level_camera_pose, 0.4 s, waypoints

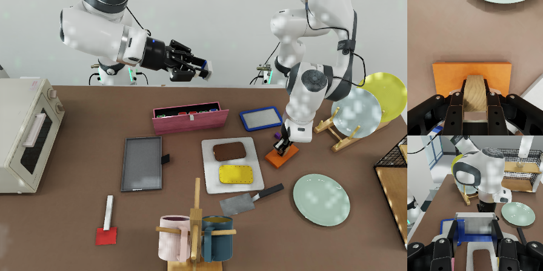R 10 502 593, 92 39 10, 10 0 -99, 41. L 312 858 569, 0 100 0, -76 0 -65, 25. Camera 894, 2 81 59, 100 -3 0
R502626398592539510510500401041 L578715392500600500424500435025

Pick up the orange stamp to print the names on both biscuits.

R503626398592538510510500401002 L575700393493599510434503425000
